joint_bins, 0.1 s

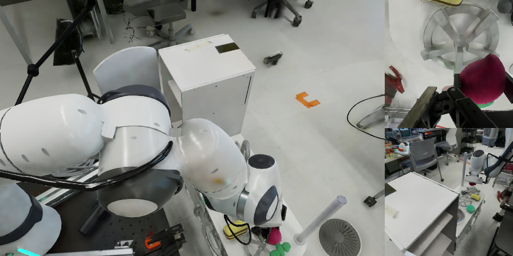R joints -17 69 3 -85 -58 158 107, 654 -177 103, 14 -32 -94, 93 36 1, 53. Camera 312 -354 1029, 21 58 -78, 94 -34 0

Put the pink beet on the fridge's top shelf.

128 125 128 124 127 129 128 35
